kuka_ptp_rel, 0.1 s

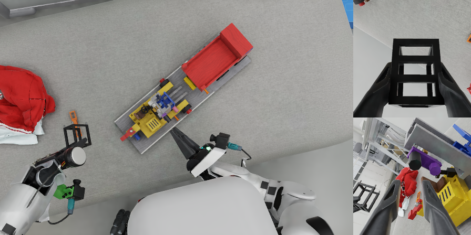R joints -15 -23 61 -3 81 -1 -37, 247 -11 118, 88 47 1, 25 -43 -87, 19. L joints -94 80 -116 -17 49 -8 -19, 266 221 151, 42 -46 -78, -8 84 -54, 34. Camera 204 9 1023, 9 -3 -100, -22 -97 1

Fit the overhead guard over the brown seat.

R: GRIP(20.1)
L: PTP_REL {A1 -0.44, A2 0.62, A3 0.61, A4 -0.26, A5 -3.59, A6 -0.64, A7 -0.42}
L: GRIP(0.0)
